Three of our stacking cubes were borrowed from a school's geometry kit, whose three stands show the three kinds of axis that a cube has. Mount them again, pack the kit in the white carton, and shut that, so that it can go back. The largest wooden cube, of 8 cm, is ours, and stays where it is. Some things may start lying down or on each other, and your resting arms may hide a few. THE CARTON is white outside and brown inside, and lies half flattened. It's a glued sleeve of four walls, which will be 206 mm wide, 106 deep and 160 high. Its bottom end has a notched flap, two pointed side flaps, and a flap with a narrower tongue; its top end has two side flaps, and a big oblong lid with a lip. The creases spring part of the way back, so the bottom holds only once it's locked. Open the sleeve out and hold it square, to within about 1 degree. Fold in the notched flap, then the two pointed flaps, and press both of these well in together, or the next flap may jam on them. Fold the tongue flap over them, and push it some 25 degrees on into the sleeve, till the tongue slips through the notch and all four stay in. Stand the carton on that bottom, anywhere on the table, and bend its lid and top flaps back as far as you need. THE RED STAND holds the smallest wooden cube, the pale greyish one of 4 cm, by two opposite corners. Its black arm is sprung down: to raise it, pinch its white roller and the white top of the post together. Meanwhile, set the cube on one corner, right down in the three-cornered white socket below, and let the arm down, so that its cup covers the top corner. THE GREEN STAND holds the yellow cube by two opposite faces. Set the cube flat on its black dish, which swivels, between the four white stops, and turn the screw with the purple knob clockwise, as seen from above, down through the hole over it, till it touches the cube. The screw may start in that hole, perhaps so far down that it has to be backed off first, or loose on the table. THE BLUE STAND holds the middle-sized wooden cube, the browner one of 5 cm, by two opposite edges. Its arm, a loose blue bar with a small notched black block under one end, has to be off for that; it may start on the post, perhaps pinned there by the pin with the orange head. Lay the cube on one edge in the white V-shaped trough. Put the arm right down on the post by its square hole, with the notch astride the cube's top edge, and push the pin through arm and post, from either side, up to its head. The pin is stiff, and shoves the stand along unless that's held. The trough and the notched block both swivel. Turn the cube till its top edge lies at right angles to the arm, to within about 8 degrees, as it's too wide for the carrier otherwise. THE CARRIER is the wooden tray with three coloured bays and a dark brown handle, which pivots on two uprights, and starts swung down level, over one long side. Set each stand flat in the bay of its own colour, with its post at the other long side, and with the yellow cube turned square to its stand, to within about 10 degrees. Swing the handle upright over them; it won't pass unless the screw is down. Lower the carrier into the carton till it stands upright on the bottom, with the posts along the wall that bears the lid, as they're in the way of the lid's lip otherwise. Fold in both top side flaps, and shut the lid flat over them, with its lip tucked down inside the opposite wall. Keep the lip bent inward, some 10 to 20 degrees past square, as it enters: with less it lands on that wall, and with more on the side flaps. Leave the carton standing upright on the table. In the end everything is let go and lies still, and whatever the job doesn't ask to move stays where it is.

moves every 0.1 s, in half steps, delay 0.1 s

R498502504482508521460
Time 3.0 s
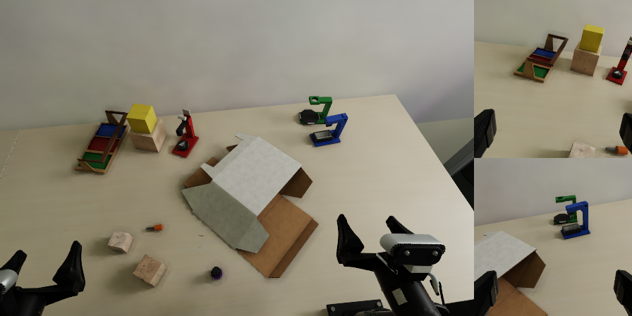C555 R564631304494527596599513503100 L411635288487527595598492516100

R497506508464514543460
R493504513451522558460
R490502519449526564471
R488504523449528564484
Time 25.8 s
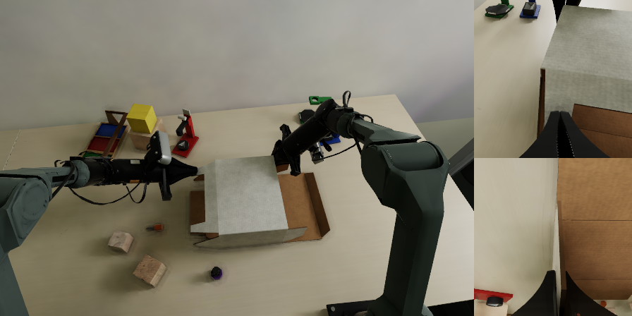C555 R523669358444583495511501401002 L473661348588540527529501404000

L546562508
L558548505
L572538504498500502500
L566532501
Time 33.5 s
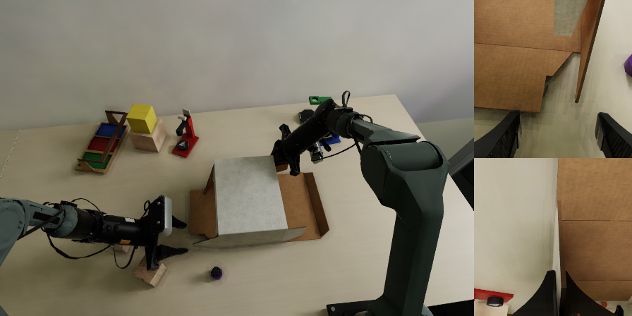C555 R523669358444583495511502401002 L466676306573567513517500401060

L494502498500496504500
L494500503
L494500503
L494502503
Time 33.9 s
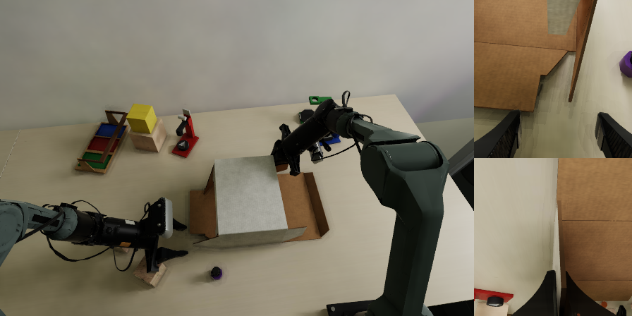C555 R523669358444583495511502401002 L465676306572568513517500402060

L494502503
L496502504
L496500504
hold
hold
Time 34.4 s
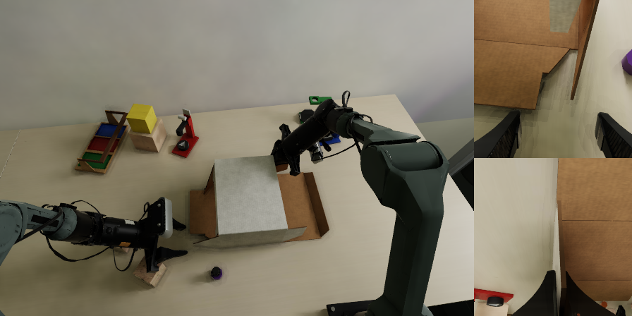C555 R523669358444583495511502401002 L465676306571569514518501402060

hold
R500500498 L526502504500500494500
L553504508501504488500
L564506507504506478500
L563506509506508472500
L544502508506506478500
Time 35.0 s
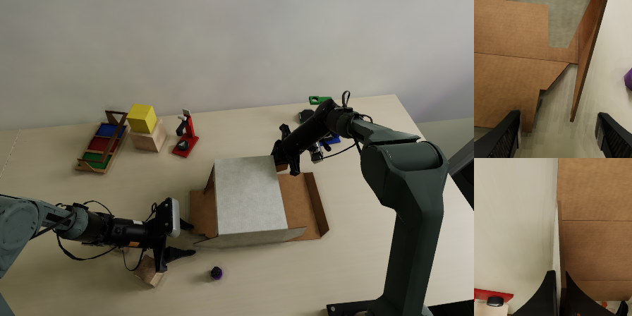C555 R523669358444583495511502401002 L472678306577563513518499402060

L525498508505506486500
L519494534506506480500
L521494562506508470500
L519492564507508468500
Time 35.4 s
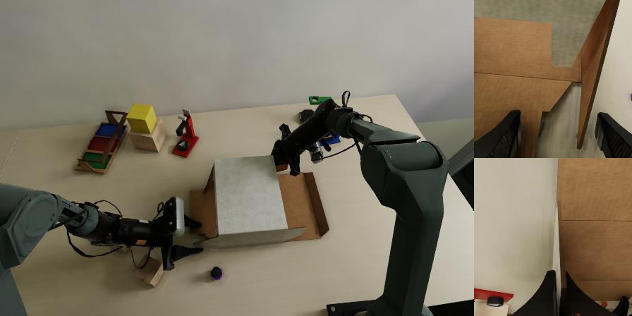C555 R523669358444583495511502401002 L476678311583555514517499401060

L535492557506508478500
L554490555503508488500
L568490558503506492500
L555492539500506494500
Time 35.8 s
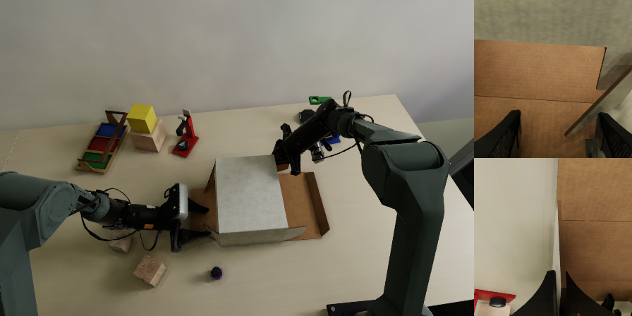C555 R524669359445583496510502401002 L482678321587548512513501401060

R496500496 L532496521
R494500496 L515496511
R495500494 L512498505
R494500496 L510498503
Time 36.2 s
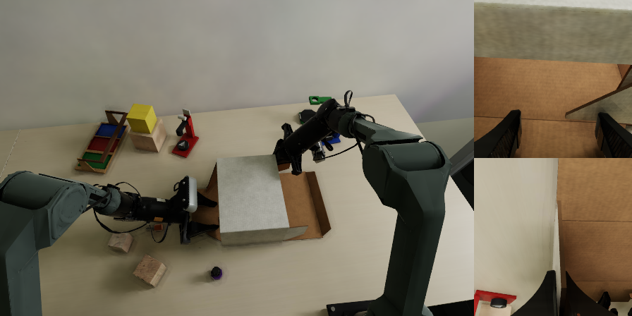C555 R524669359445583496510502401002 L485678323588547512513500401060

R500500496497498512498 L486480505499500508500
R504500496496498522498 L463462505499498518500
R506500497494498520498 L465466505499498516500
R512500501494502522498 L452464502498496520500
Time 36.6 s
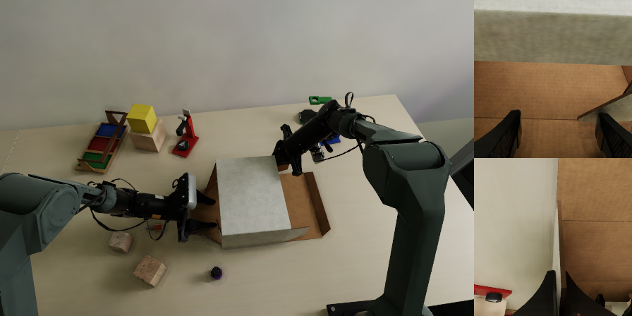C555 R523669358441580494513503401002 L483674324585551512513501401060

R518498505496502526498 L440464497496496524500
R515498507496504522498 L450472498496496520500
R513498507497504514498 L468488495497498512500
R509498507497504508498 L484502495498500506500
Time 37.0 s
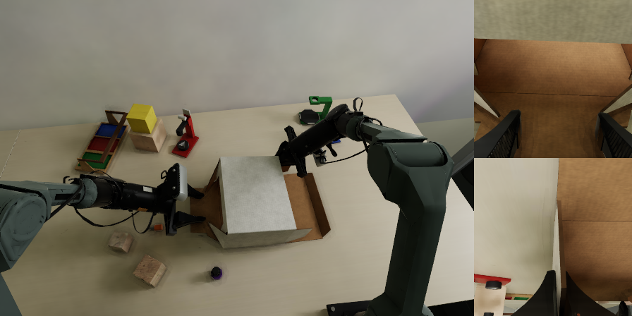C555 R525669357433574492513502401002 L476668325580559513515501401060

R507498507 L493506515500498504500
R507498507 L495504536
R507498507 L495504534500498502540
R505498506 L494506520500498502540
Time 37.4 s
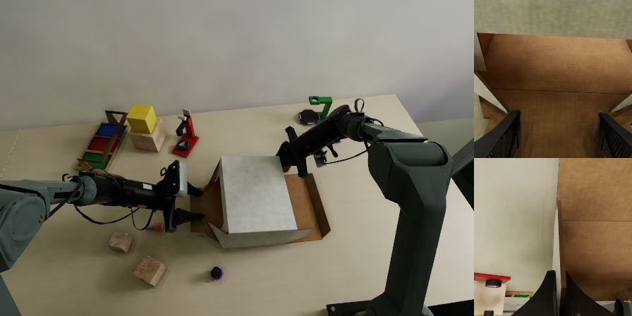C555 R525669357431572492513501401002 L476667328579560514516502401075

R503498506 L494508505500498502525
R503498506 L494508503500500502506
R502498504 L494508503
R502498504 L496506504
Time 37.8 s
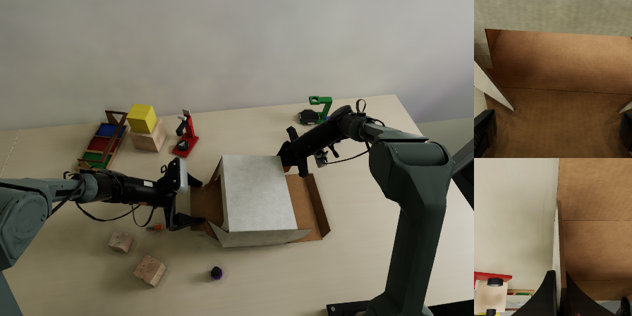C555 R525669358431572492512501401002 L475668328579560514517501401099

L496504504
L498502502
hold
L524506504
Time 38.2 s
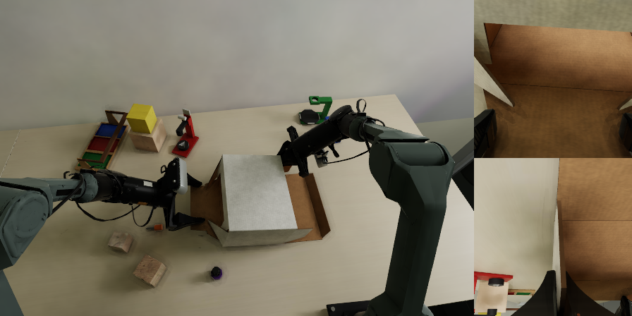C555 R525669358431572492512501401002 L475668329578560514517501401099

L550508506500502500500
L544506504
L550504500
L552506498498502498500
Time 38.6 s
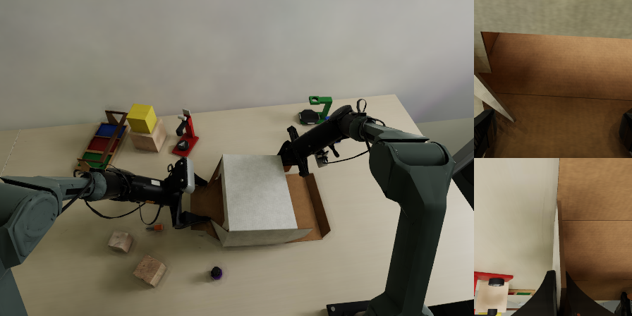C555 R526669358431572492512501401002 L479669330578561514516503401099

L558506497
L547506492496504498500
L543506487496506498500
R496498502 L541506485496506498500
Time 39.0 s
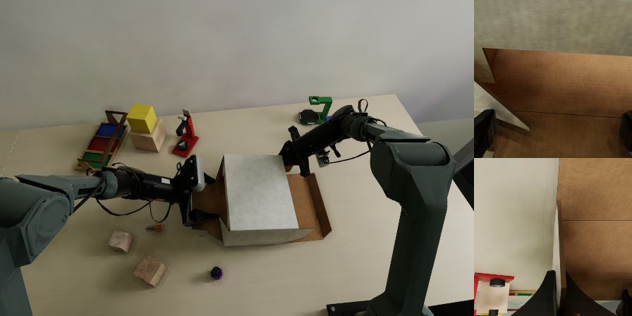C555 R526669358431572492512501401002 L484670332578561515517503401099

R496500502 L541506485496506498500
R496500502 L539506485496506498500
L537506485496506498500
L538504483496504498500
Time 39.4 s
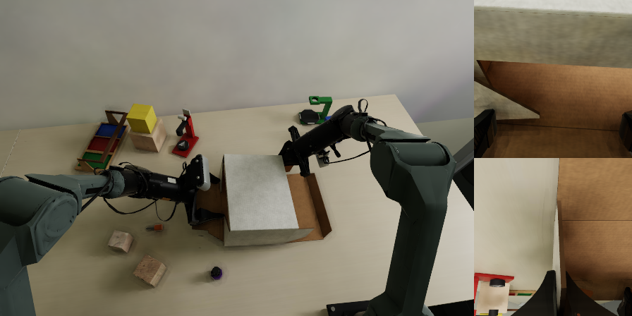C555 R526669358431572492512501401002 L488671333578561514516502401099

L538506483
L536504483498506498500
L532504483498506498500
L528502480498506498500
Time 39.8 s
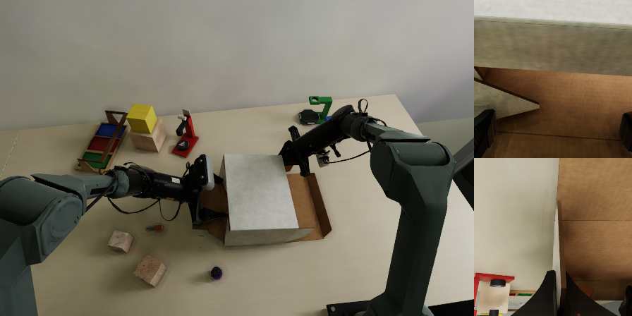C555 R527669358431572493511501401002 L489671334577562514517502401099

L528500478498508498500
R496500498 L528500478498508498500
R496500498 L528500478498508498500
R496500498 L528500478498508498500
R496498498 L528500478498508498500
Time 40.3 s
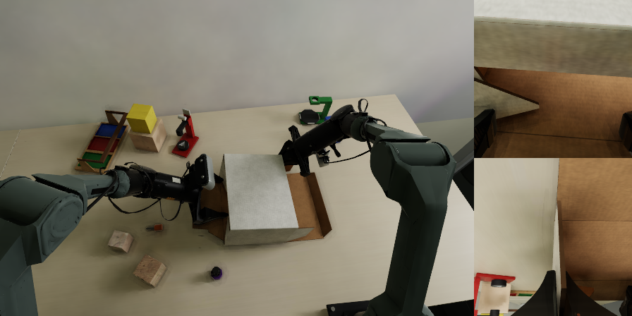C555 R527669358431572493511501401002 L490671334577562515517502402099

R496498498 L528500478498508496500
R496500498 L536502471498508496500
R496500498 L545504466498508496500
R496500498 L539502467498508498500
R496500498 L529500470498508498500
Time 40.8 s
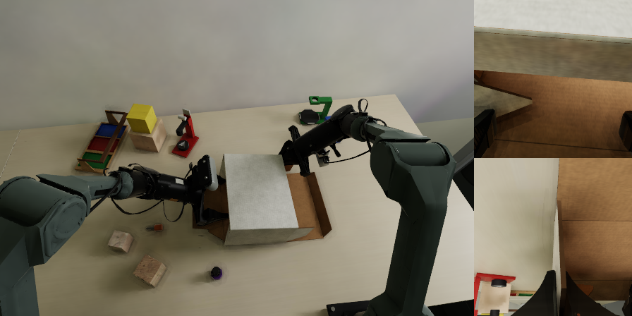C555 R527669358431572493511501401002 L492672333577562514517501401099

R498500496 L518498479498506498500
R498500498 L511498485
L481490486500502498500
L453484484
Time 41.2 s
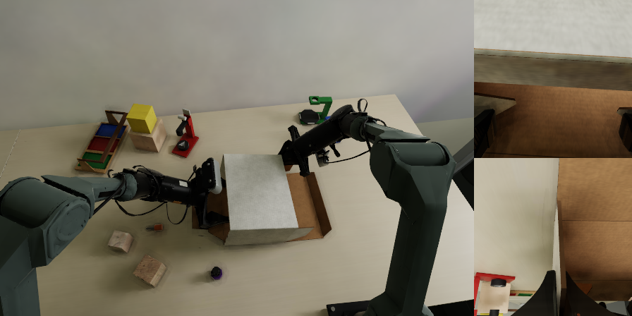C555 R526669358431572493512502401002 L493673331577562513515501401099

L427476488500498498500
R508500499 L436476495
R514502499 L430476500502496498500
R512504499 L422476500504494498500
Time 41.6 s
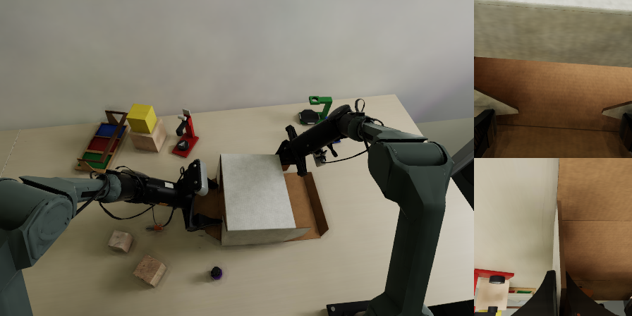C555 R524669358430571493512502401002 L485671329578562513516500401099

R510502499 L416474497504496498500
R508502497 L428478500504496498500
R508502497 L438482497502496496500
R506502497 L444486493502496494500
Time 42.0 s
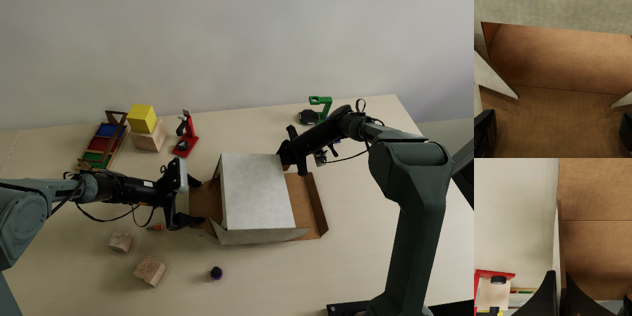C555 R525669359430571493511502401002 L473668329578561516519501402099

R504502496 L448486492503498492500
R502502496 L454488494505498492500
L460488497504498494500
L468488495504498496500
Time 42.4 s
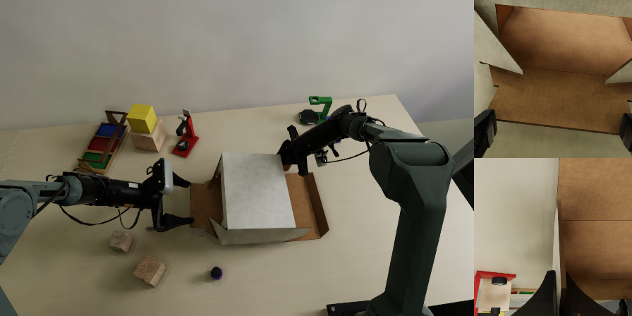C555 R525669358430571493511501401002 L467667328580558517520501402099

L472488498
L472488496502498496500
L472490496
L472490496502498496500
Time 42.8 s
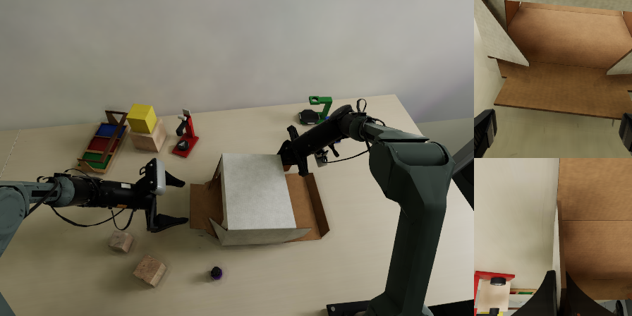C555 R525669358430571493511501401002 L464666328581556518521501402099

L478490496
L484492497
L488492497
L490492497
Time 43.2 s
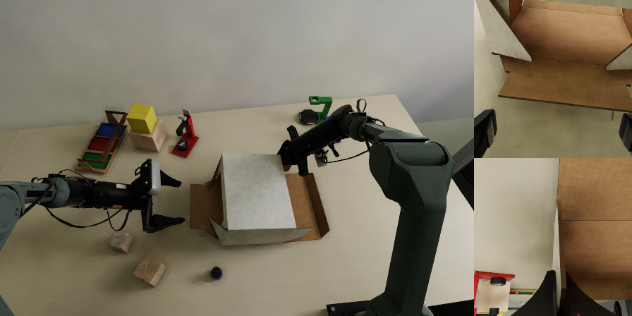C555 R525669358430571493511501401002 L462666328581556518521502402099

L490492497
L490492497
L492494497
L496496498
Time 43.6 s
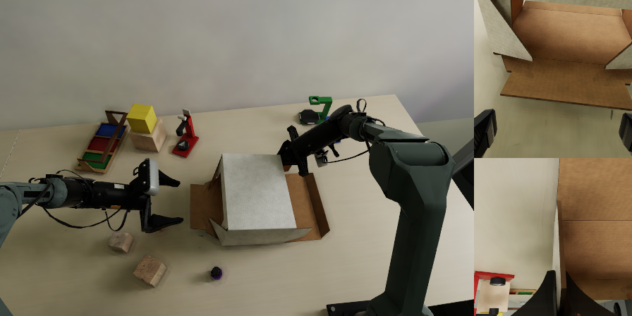C555 R525669358430571493512501401002 L461665327581555519521502402099

hold
hold
hold
hold
L496528500500500496460
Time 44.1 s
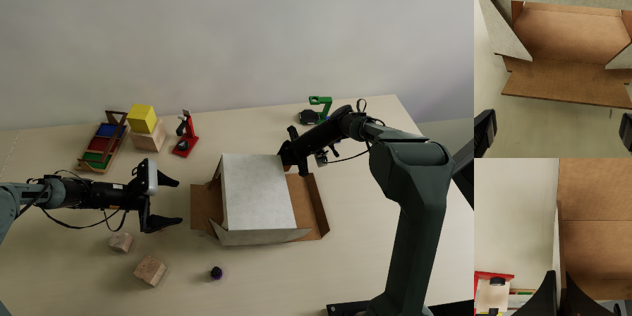C555 R525669358430572493512501401002 L461665327581555519521502402099

L490556497503502492460
L488578497503504488461
L488584497503502488480
L494554500503500492493
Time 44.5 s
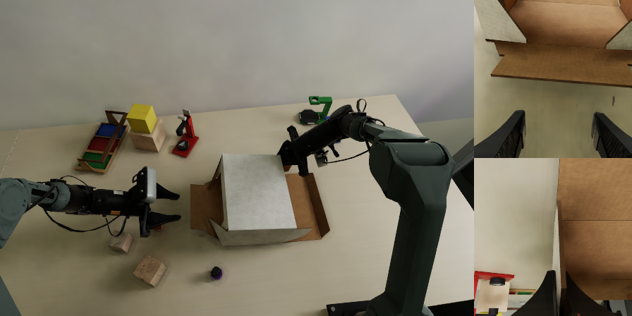C555 R525669358430572493512501401002 L459675326584551517518502402047

L498526506
L499508508
L501504508
L523502510498502498500
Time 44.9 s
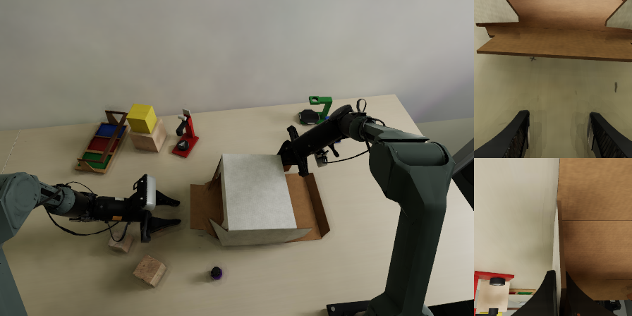C555 R525669358430572493512501401002 L459678325585550517518504402047

L547500512496506498500
L563498511496508498500
L573496510494510498500
L550500508496506500500
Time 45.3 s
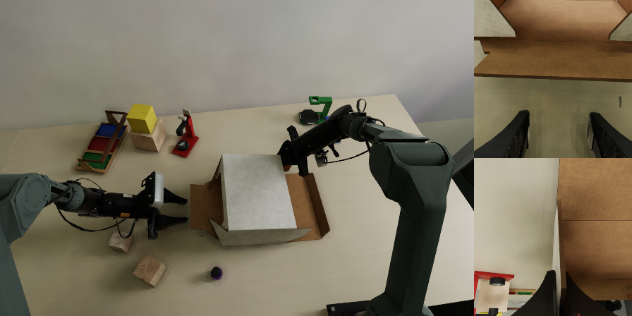C555 R525669358430572493512501401002 L467677327586549513513504401047

L526502506
L520472504
L526440504
L538428505
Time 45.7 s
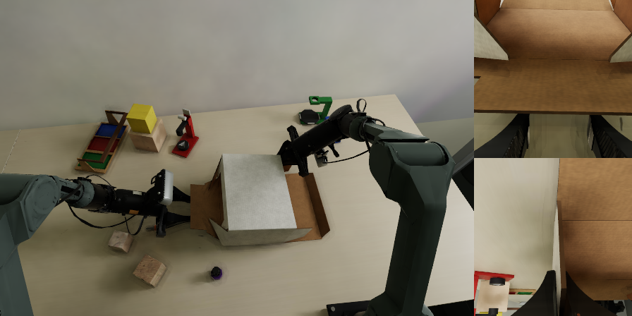C555 R525669358430572493512501401002 L470675327587548512512503401047

L542432501
L548446502
L554452504
R496504502 L554456504
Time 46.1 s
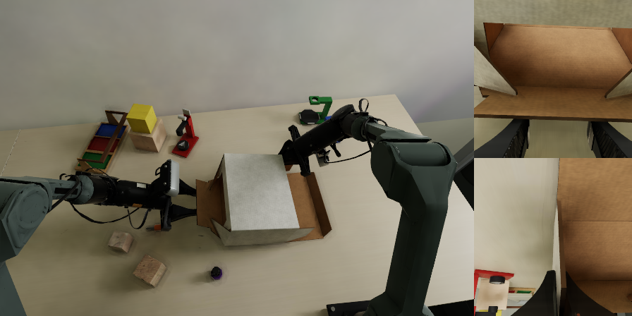C555 R527668358430571493513502401002 L475667328584553512513502401047

R492504501 L554456506501502492500
R488504501 L550460506503504490500
R486502501 L546464508505502492500
R488502499 L542468505505502492500
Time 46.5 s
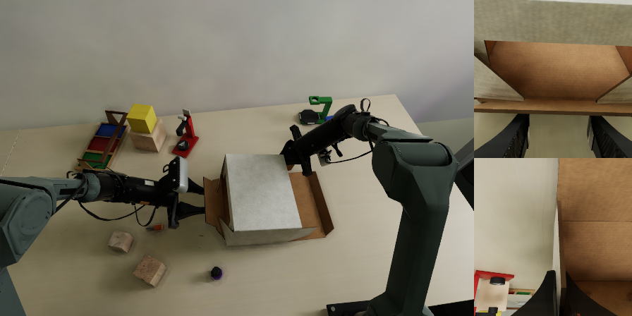C555 R527669358431572493513503401002 L480664328585552511513501401047

R492502499 L540472505502502494500
R496500500 L536476505502502494500
L532478505502502494500
L528478502504502494500
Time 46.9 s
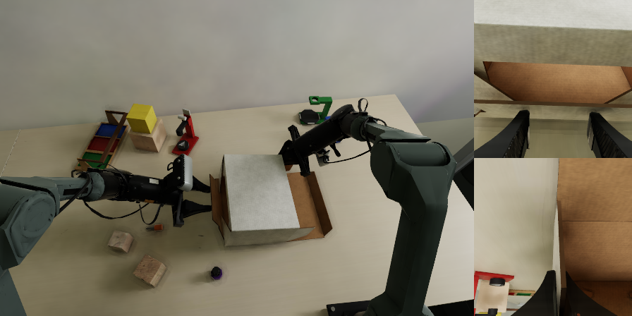C555 R526669358431572493513502401002 L482663329585551512513500401047

L524480502
L522482502
L522482502
L522482502
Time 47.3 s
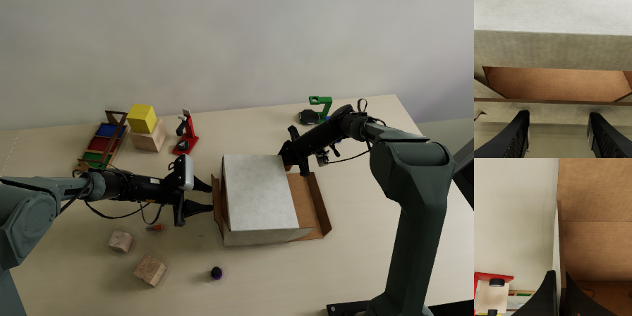C555 R526669358431572493512502401002 L483663329585551512513501401047

L518484501
L510488501
L504492500
L502496500
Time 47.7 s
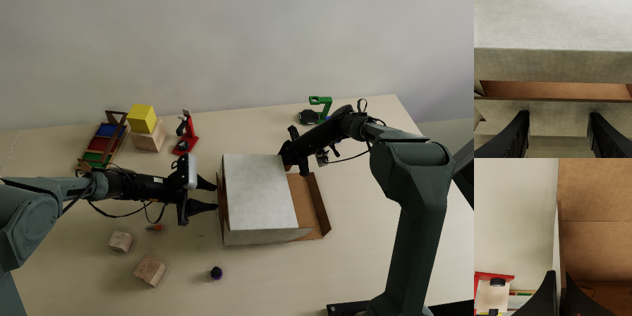C555 R526669358431572493512502401002 L485661329586550512513502401047

hold
hold
L518506501
L536514505
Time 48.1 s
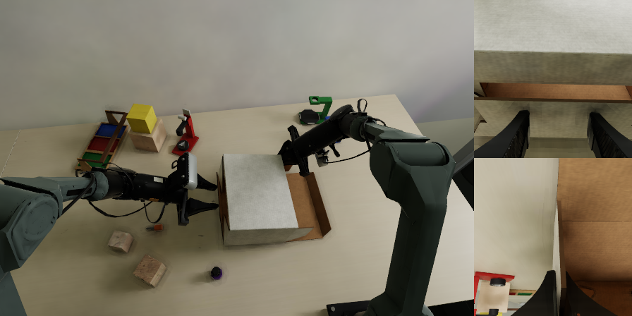C555 R526669358431572493512502401002 L486661329586549512513502401047

L546518506
L542526505
L534528505
R490498497 L524524504
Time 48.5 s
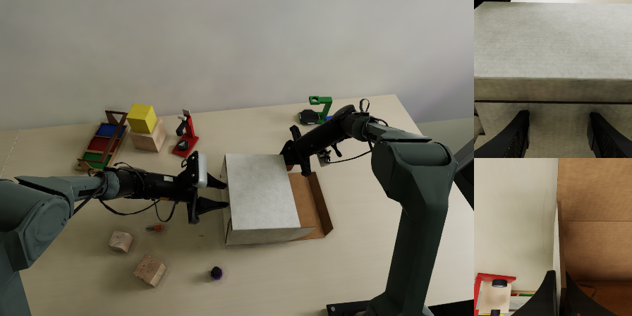C555 R528669359431572494511502401002 L493661330587547512512503401047

R486498495 L524524502498498504500
R486498495 L522526502
R484498495 L526526502498500502500
R482498495 L526524502
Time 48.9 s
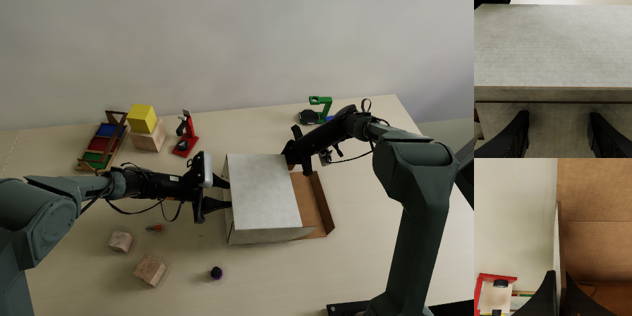C555 R528669359431572494511503401002 L496661330588547512512503401047

R482498495 L522524502
R484498495 L520522502
R486498495 L516518501
R484498495 L512516499
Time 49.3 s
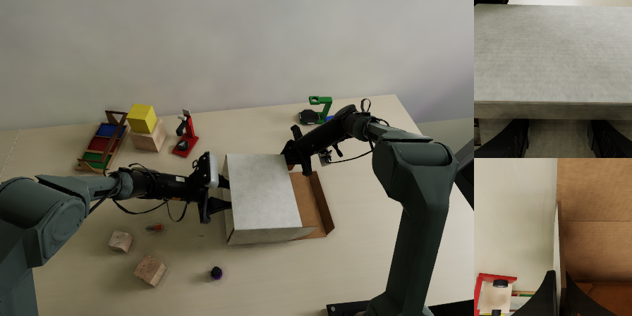C555 R528669359431572494511503401002 L498663331588547512512502401047

R484498495 L508516499
R486498495 L508516501
R486498495 L508516499
R484498495 L508514499
R484498495 L508516499
R486498495 L508514499
R486498495 L508514499
R484498495 L478512496
R484498495 L448510494
R486498495 L435508491
R494498498 L419504489500496506500
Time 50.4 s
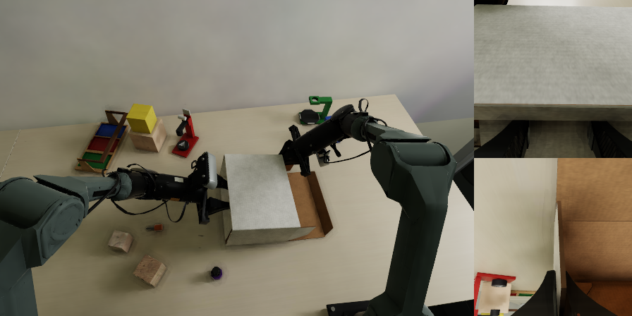C555 R525669358431572493511501401002 L495662330588546512512501401047

R506500498 L409504489499494508500
R508502501 L407508488499492510500
R508500501 L431514490499494510500
R508500499 L437516491499494510500
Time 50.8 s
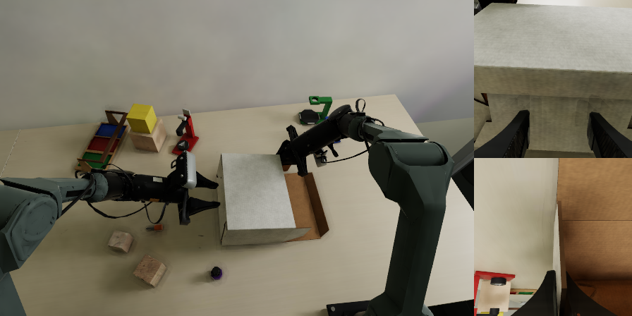C555 R525669358430572493511501401002 L484659329588546515516503401047

R508500499 L441516491497494510500
R506500498 L441516487497494510500
R504500498 L445516491497492510500
R504500498 L450518492497492508500
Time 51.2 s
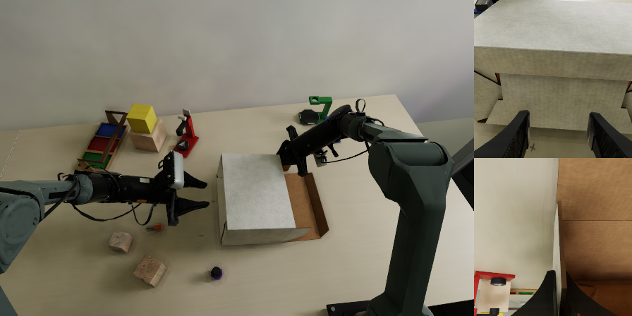C555 R525669358430571493511501401002 L478657328587547518518504402047

L457518490497494508500
L459520491497496508500
L461518491497496510500
L463520491497496510500
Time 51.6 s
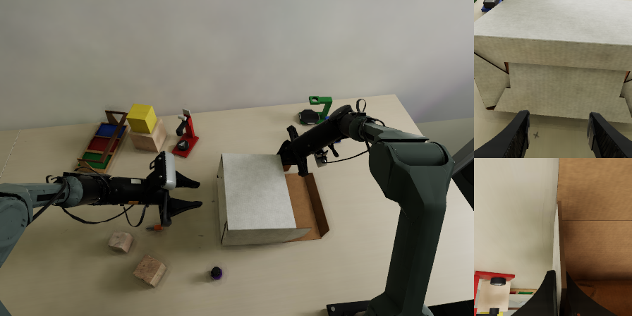C555 R525669358430571493511501401002 L475656328586547520520504402047

L463520491495496510500
L467524491495496508500
L472524494495496508500
L477524492495496508500
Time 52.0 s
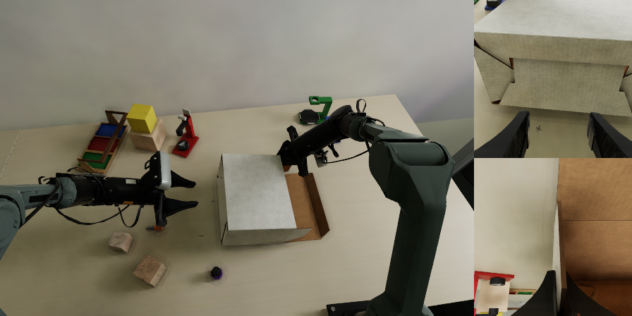C555 R525669358430571493512501401002 L472656328585548521521505402047

L479524492495498508500
L478524494495498508500
L478524494495498508500
L482522495496498506500
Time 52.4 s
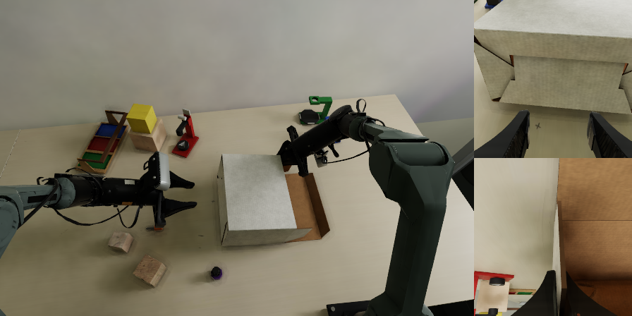C555 R525669358431572492512501401002 L471656327585548521521505402047

L488518497498498506500
L492514499
L496508502
L498506500
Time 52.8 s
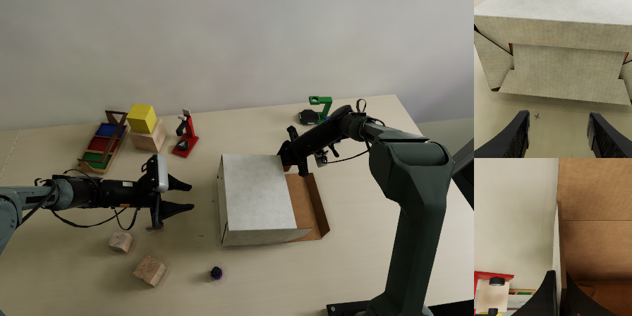C555 R525669358431572492512501401002 L470658327584550521522504403047

hold
hold
hold
hold
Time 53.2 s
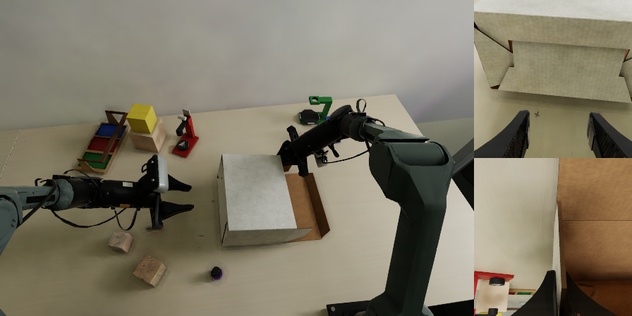C555 R525669358431572492512501401002 L470659327584551521522504403047

hold
L500476496501490486500
L498454494502482472500
L499432492505476460500
L500414496508474454500
L502432500509482467500
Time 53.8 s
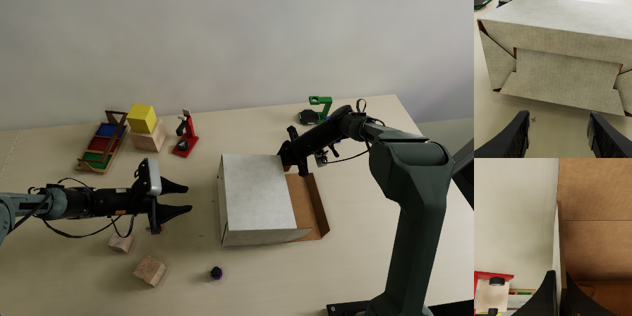C555 R525669358431572492512501401002 L469653325587538531533499406047

L504456504508492481500
L504474504505498492500
L502480504504500494500
L502482502
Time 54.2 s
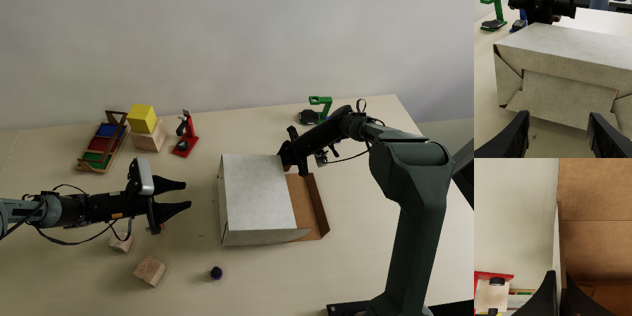C555 R525669358431572492512501401002 L469650325588532534537498407047

L502482502
L502484502
L502488502
L500494502
